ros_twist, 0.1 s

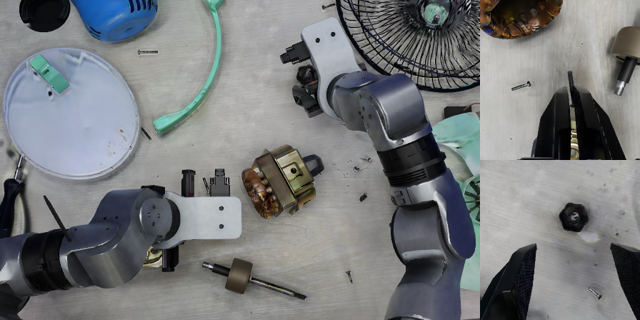R 379 -148 66, 43 15 -89, 31 -95 -1, 56. L 200 15 69, 0 -41 -91, -100 7 -3, 3. Camera 134 -21 848, 19 -2 -98, -9 -100 0

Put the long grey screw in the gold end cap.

right_twist: {linear: {x: 0.000, y: 0.000, z: 0.000}, angular: {x: 0.00, y: 0.00, z: 0.00}}
right_gripper: {position: 0.055}
left_twist: {linear: {x: 0.004, y: 0.121, z: -0.005}, angular: {x: 0.63, y: -0.06, z: -0.34}}
left_gripper: {position: 0.000}
